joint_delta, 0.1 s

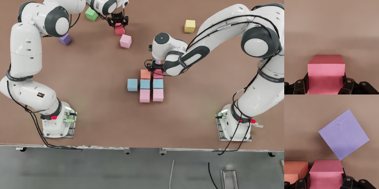R joints 31 20 27 -132 -20 149 72, 262 -78 46, 0 -1 -100, 3 -100 1, 53. L joints -20 43 -11 -91 10 133 -41, 609 188 42, -1 -1 -100, 9 -100 0, 56. Camera -311 4 1156, 35 1 -94, 2 -100 -1

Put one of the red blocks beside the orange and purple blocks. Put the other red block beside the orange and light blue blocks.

R501499501501501498501515 L505447493476494475506484
